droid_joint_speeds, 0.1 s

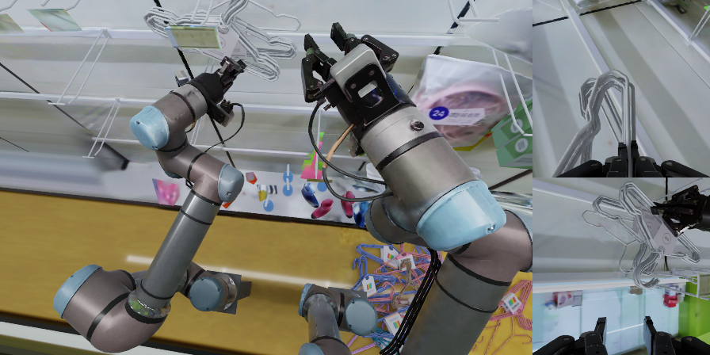R joints 82 -107 66 -138 -52 1, 424 -35 1608, 87 49 0, -49 87 1, 41. L joints 66 -101 84 -147 -92 -66, 583 157 1393, 87 -41 -28, -7 47 -88, 5. Camera 81 -13 1883, 37 12 -92, 12 -99 -8

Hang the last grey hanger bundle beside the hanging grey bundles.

[0.00, 0.00, 0.00, 0.00, 0.00, 0.00, 0.54, -0.03, 0.02, 0.13, -0.28, -0.02, -0.29, 1.00]
